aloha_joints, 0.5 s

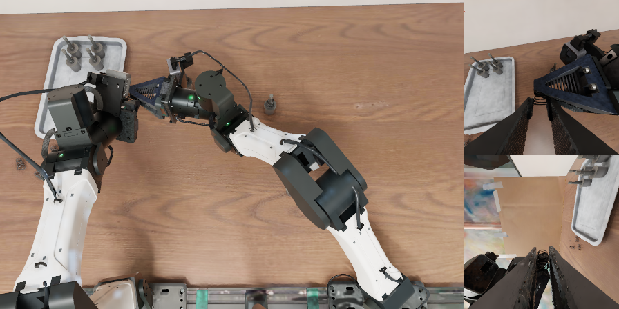R joints 42 137 91 47 -36 91, 412 245 181, 21 98 1, 1 1 -100, 21. L joints 9 77 50 -14 19 15, 386 256 184, 76 -21 -61, -27 -96 -1, 17. Camera 24 24 895, 33 3 -94, -1 -100 -3
[0.151, 1.347, 0.877, -0.236, 0.337, 0.268, 0.18, 0.736, 2.395, 1.593, 0.821, -0.632, 1.581, 0.22]

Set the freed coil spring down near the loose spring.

[0.175, 1.298, 0.843, -0.258, 0.346, 0.270, 0.13, 0.732, 2.393, 1.586, 0.826, -0.642, 1.582, 0.32]
